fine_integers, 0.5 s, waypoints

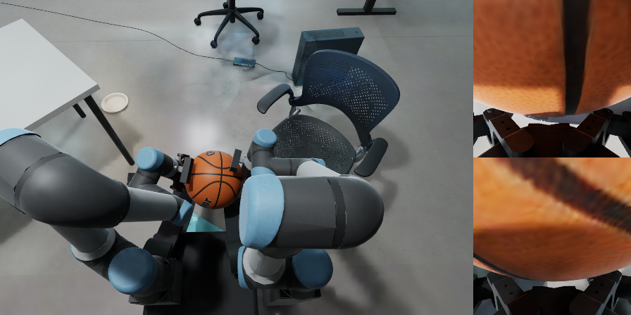R 324 -71 640, -17 24 -96, 95 -20 -22, 85. L 385 152 641, 27 -26 -93, -93 20 -32, 85. Camera -123 -32 1622, 51 -2 -86, -3 -100 0
32368,-7145,63955,-22290,-17639,-243,8496,38473,15235,64149,-18691,23926,-5803,8500

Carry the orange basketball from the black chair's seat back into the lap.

31265,-4633,62846,-22207,-17631,-492,8495,37021,16857,63031,-18651,24057,-6016,8498
